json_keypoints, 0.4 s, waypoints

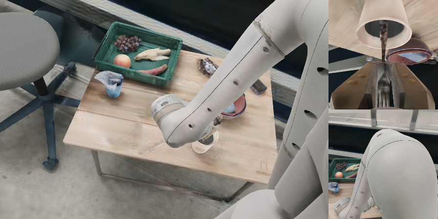R 401 10 144, 48 -52 -71, 73 68 0, 10. Camera -64 182 859, 57 -1 -82, 16 -98 12
{"arm": {"points": [342.7, 71.9, 228.4, 390.0, -0.1, 143.6, 411.7, 20.1, 143.7]}}

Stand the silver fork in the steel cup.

{"arm": {"points": [341.9, 71.3, 208.8, 380.2, -9.4, 124.3, 419.2, 27.3, 123.9]}}
